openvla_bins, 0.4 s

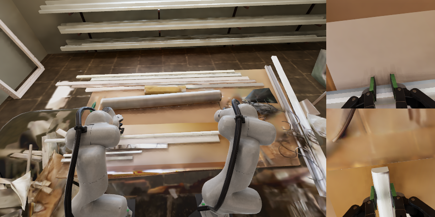R 535 204 1272, 2 65 76, 3 76 -65, 30. L -394 233 1297, 2 65 76, 100 -4 1, 31. Camera 1145, -2 -65 -76

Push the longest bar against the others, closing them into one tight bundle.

129 156 104 128 128 128 1 129 157 104 128 128 128 92
